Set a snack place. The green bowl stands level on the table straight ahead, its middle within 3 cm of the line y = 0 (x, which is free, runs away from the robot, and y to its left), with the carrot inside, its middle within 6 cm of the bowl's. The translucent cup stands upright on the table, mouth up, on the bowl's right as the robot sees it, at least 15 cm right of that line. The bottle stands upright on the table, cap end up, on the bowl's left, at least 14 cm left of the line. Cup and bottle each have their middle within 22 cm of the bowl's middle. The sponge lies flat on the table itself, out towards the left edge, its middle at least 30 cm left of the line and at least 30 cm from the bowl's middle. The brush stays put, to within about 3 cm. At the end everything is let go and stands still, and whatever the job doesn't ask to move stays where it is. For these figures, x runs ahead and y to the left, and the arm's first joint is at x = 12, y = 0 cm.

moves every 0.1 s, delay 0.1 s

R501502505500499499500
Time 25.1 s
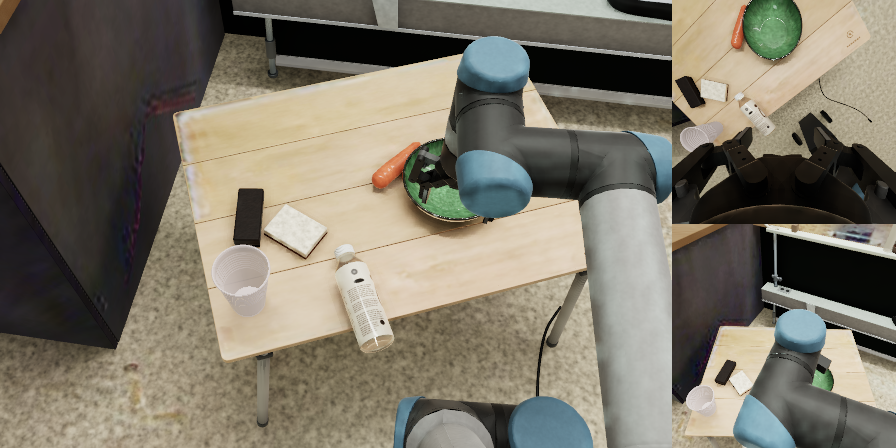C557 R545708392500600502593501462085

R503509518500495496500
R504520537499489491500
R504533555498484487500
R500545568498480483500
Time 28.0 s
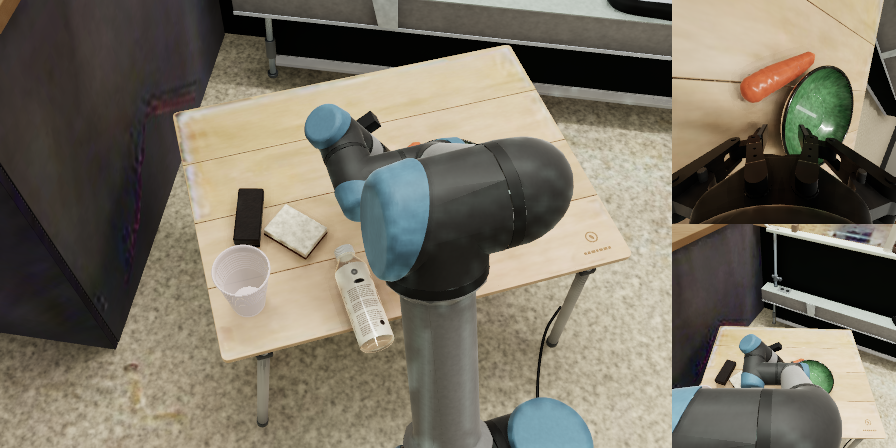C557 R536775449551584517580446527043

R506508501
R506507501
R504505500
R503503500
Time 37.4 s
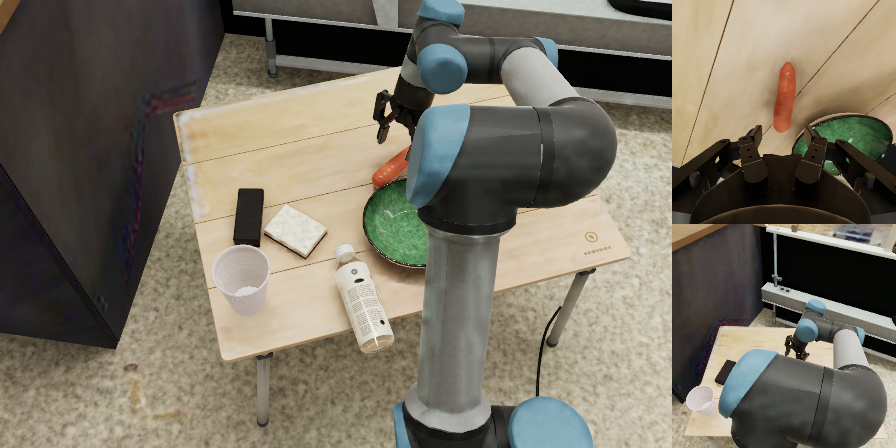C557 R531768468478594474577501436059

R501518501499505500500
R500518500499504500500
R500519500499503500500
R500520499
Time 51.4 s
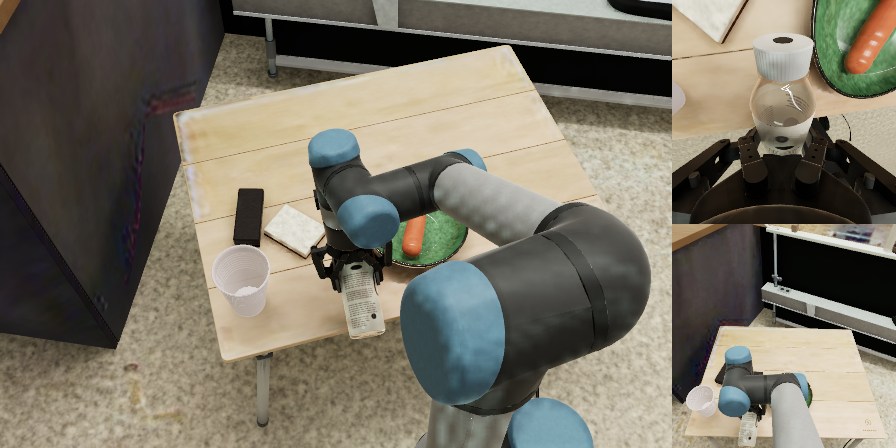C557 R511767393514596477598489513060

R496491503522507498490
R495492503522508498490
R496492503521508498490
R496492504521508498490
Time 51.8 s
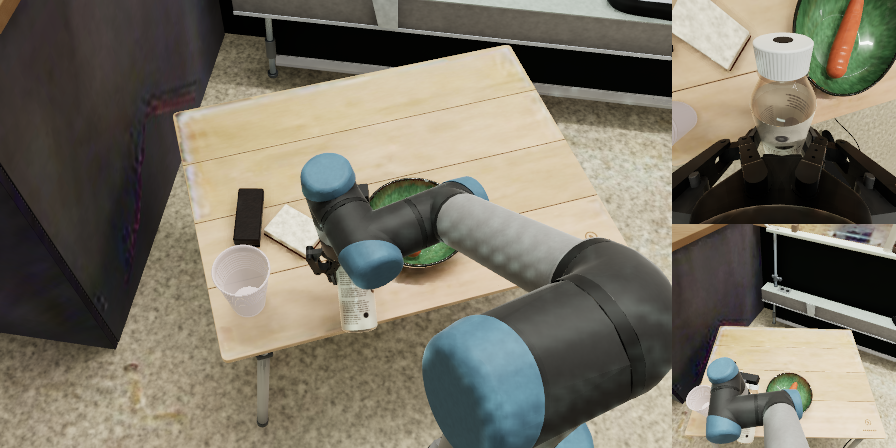C557 R510764394515599502599485500060

R496493503521508498490
R496494503522508498490
R496494503522508499490
R496494503522508498490
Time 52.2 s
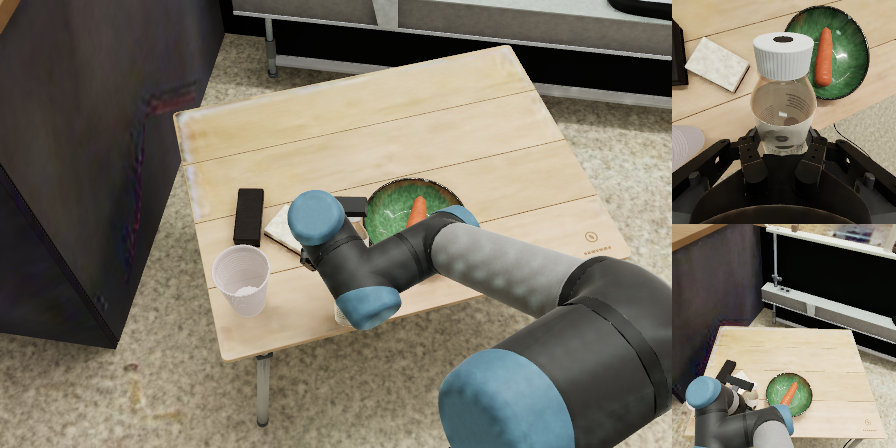C557 R508761396519594527598484486060

R496495503521508498490
R496497503521508498490
R497498503521508498490
R496498502521508498490
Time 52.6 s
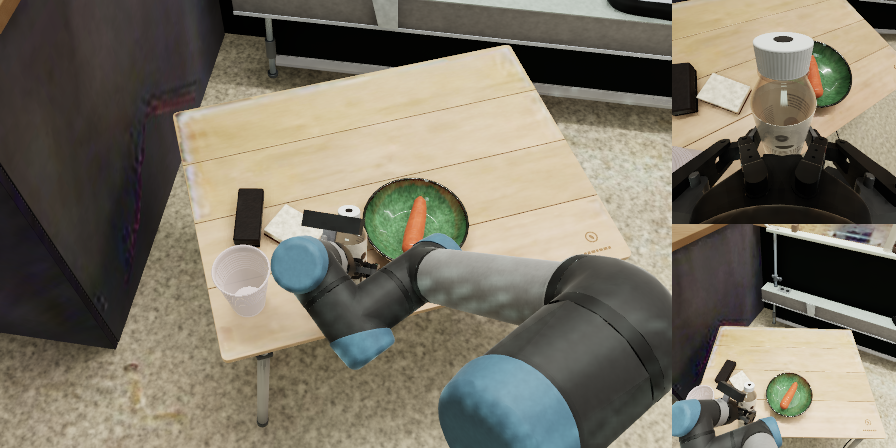C557 R507759398525584549595488472060

R496499502521508498490
R496500502521508498490
R497503502519507498490
R498504501517506498490
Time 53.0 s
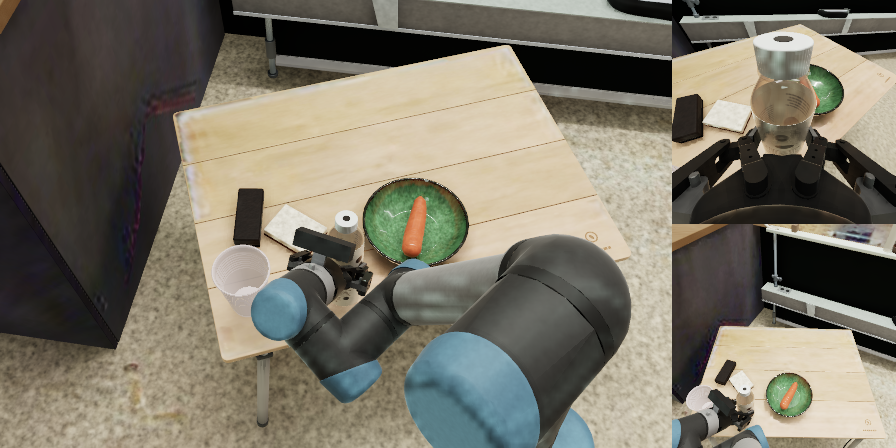C557 R505758399532568566592495460060

R499510500511504499490
R499515500506502499490
R500514499
R500510499
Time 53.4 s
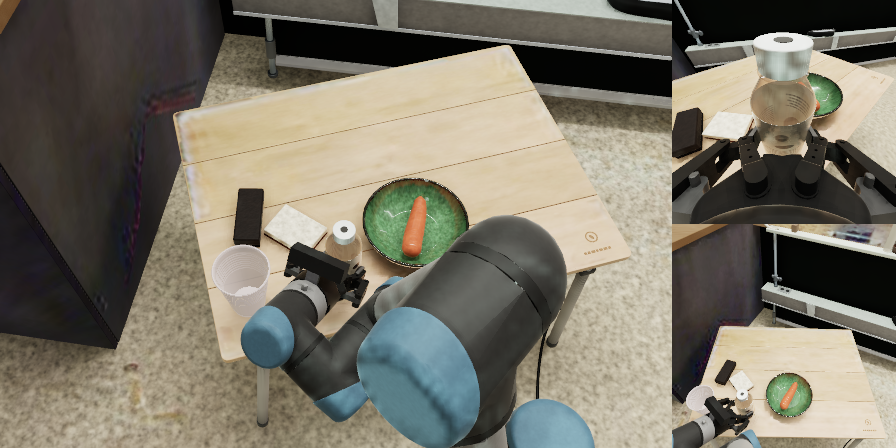C557 R505761399536558573590500455060

R500506499
R500506499
R500506499
R500504499
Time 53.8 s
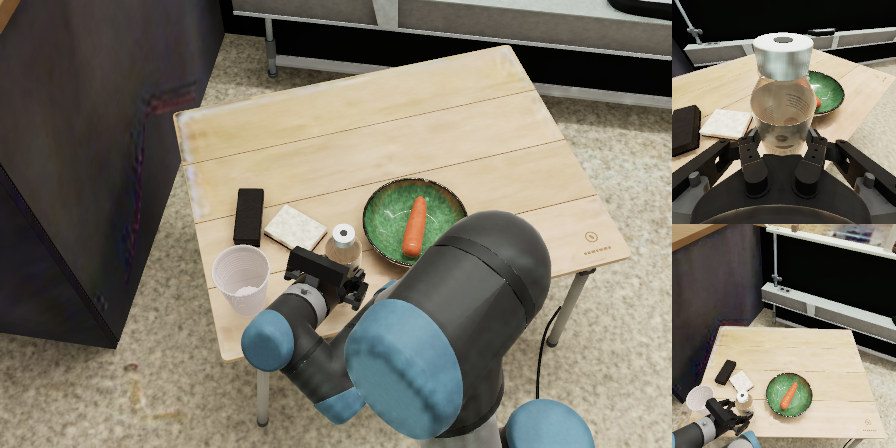C557 R505763399536558573590500455060

R500503499
R500502499501500500525
R500502499501500500525
R500502499500500500525
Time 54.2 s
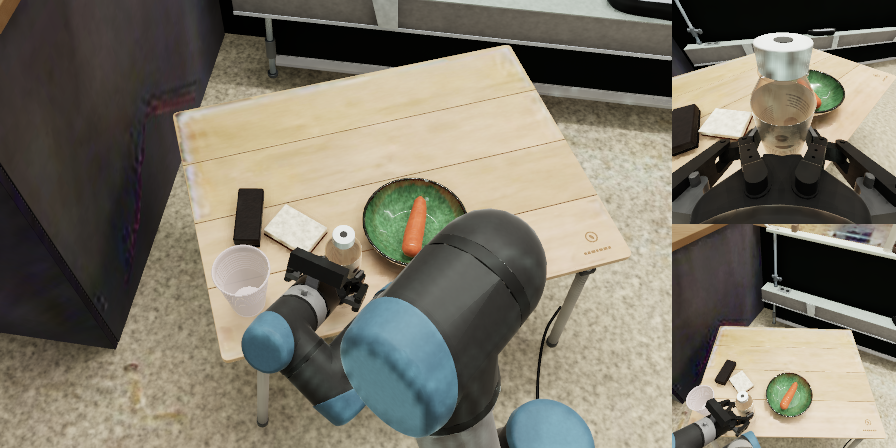C557 R505763399536557573590500455063

R500501500500500500519
R498497496500500500507
R496492492
R495489489
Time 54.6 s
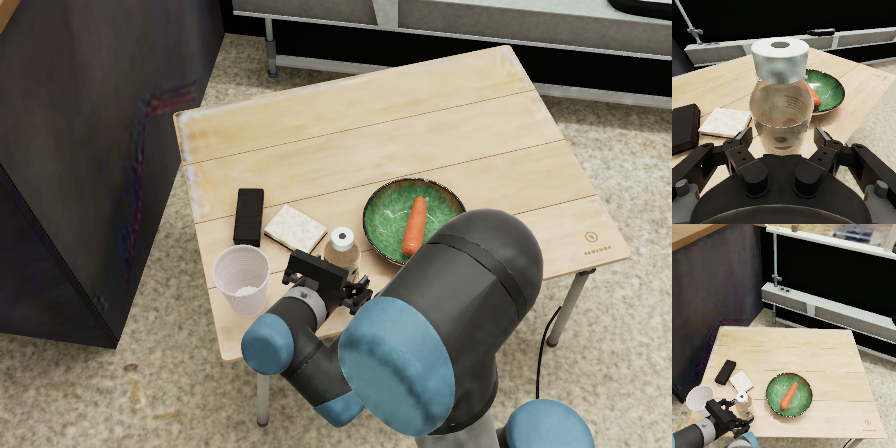C557 R504763398537557573590500456085

R494488489
R494488490
R493487490
R494487490
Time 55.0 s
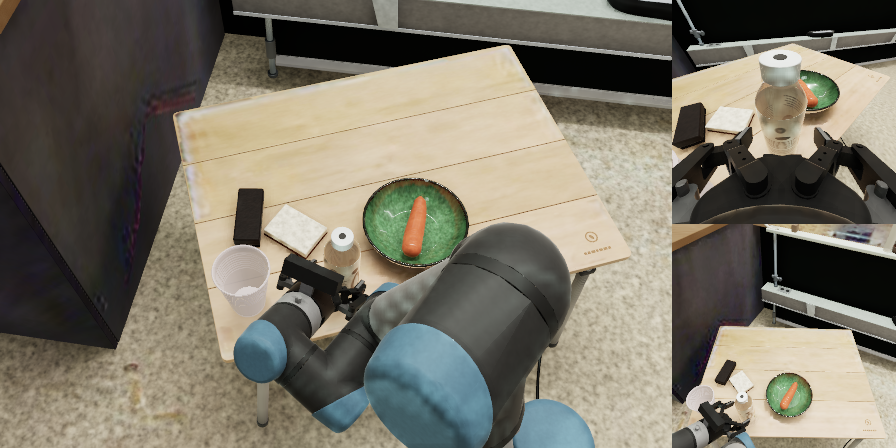C557 R503760394537557573590500455085

R494487490
R494487490
R493486490
R494488492
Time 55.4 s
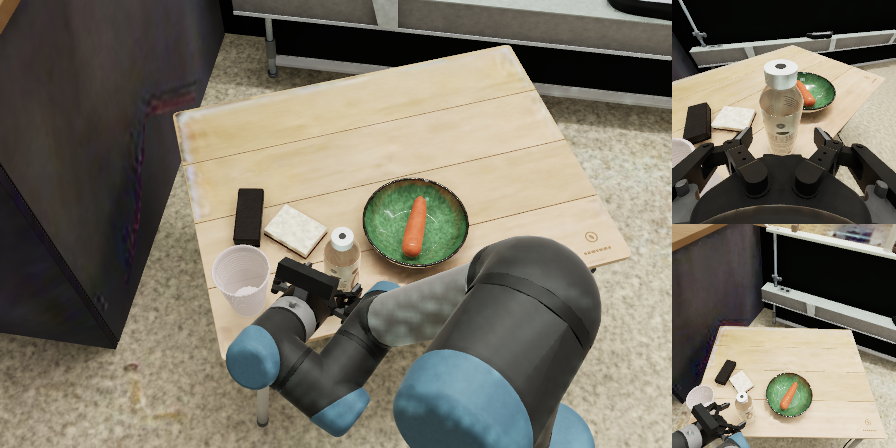C557 R501755390537557573590499455085

R496486495
R498485497
R498481498
R498482498
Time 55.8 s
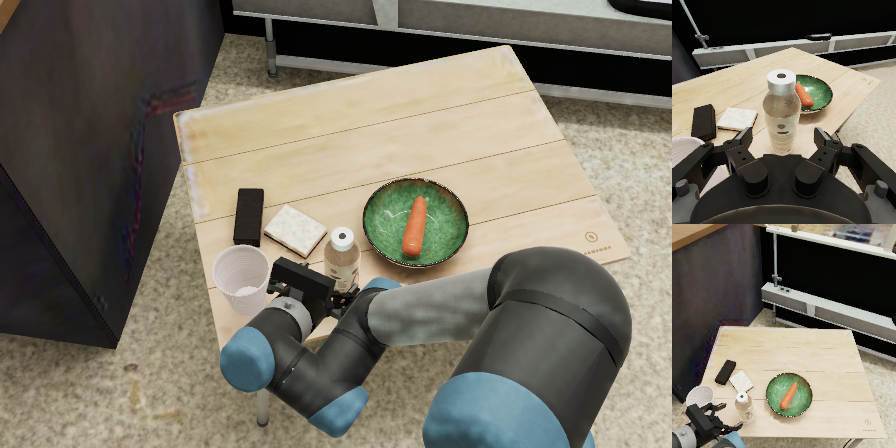C557 R500751388537557573590499455085

R498487500
R499494500
R499498501
hold
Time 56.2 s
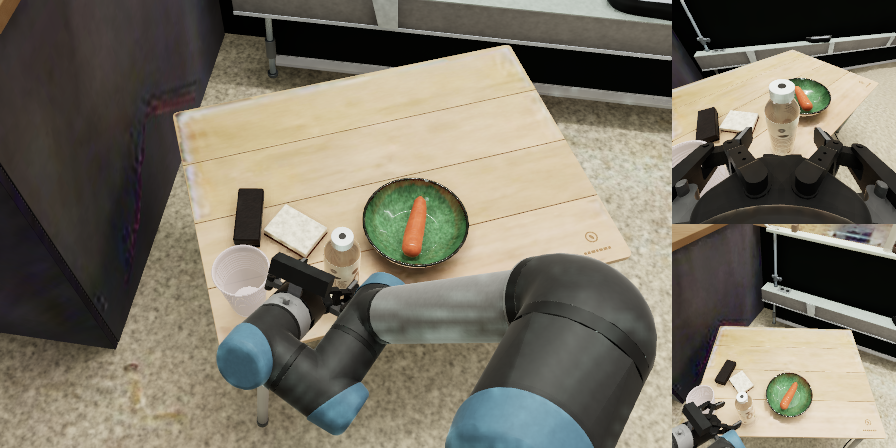C557 R500747388537557573590500456085

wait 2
R497500500499501502500
R492504501497504507500
R483509501493507515500
R475513501490511522500
R468513499486515527500
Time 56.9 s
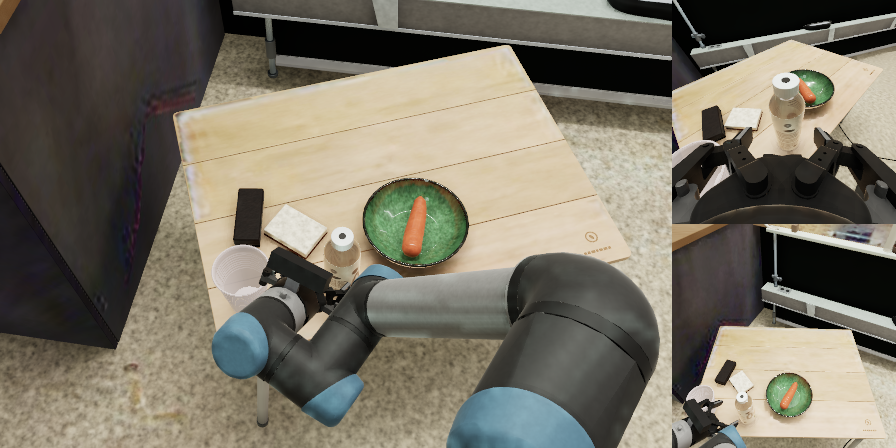C557 R496750388533565568587507451085

R463510497484519530500
R459504494482521532500
R457497492482523531500
R457491490481523529500
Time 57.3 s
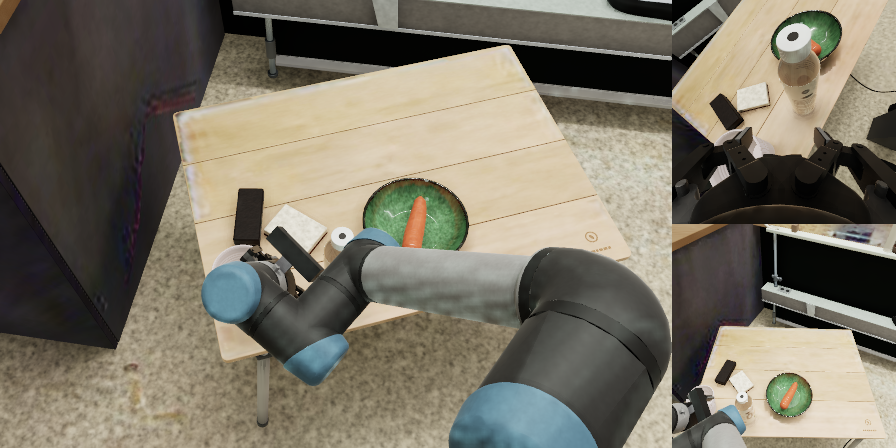C557 R480753386515589543563525426085

R460486490482522526500
R466483491483519522500
R474483493487515516500
R484488496491510510500
